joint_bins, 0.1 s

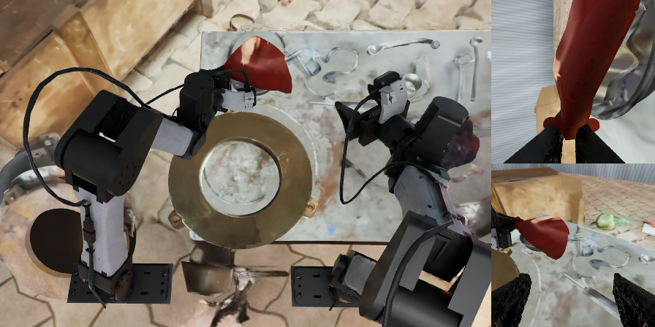R joints -25 77 31 16 -52 -24, 356 -249 151, 82 48 -31, 51 -86 -1, 78. L joints -25 121 51 52 -7 83, 485 24 60, 90 -29 -31, -32 0 -95, 12. Camera -31 -40 803, 35 2 -94, 2 -100 -1

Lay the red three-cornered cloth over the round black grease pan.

128 128 128 128 128 128 214 128 128 128 128 128 128 0
